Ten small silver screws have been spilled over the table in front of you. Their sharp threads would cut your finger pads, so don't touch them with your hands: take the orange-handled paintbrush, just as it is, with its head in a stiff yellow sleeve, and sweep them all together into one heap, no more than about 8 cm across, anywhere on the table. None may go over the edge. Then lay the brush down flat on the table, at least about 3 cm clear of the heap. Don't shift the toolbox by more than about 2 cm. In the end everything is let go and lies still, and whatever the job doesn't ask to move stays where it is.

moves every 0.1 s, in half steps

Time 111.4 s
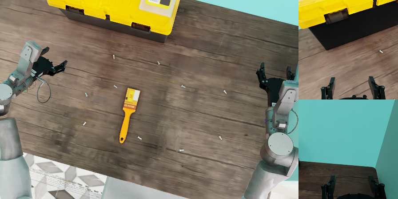C578 R596768334513527595599500487070e572794206 L424801352546557567581504441071e406785229

L515500492503516506485
L530498484503530512485
L536502479504536514490
L537504477504536516500
L535506475504536516500e448454502
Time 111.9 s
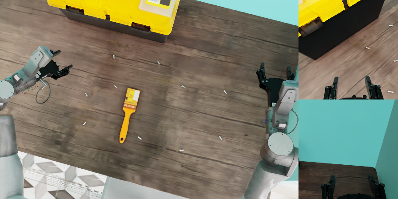C578 R596768334513527595599500487070e572794206 L431800348556559558564513424056e401781230

L537506473504538516500e442446503
L533512470502536518500
L536510469502536516500
L536508469504536514500e464452515
L537504471506536513500e458444517
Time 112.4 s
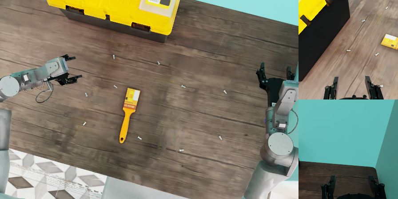C578 R596768334513527595599500487070e572794206 L441800341565564540534523409056e390770233

L534512466504536518500
L536512465504536516500
L538504467506538515500e475450527
L538504467506538515500e473442530
L534508466504538516500
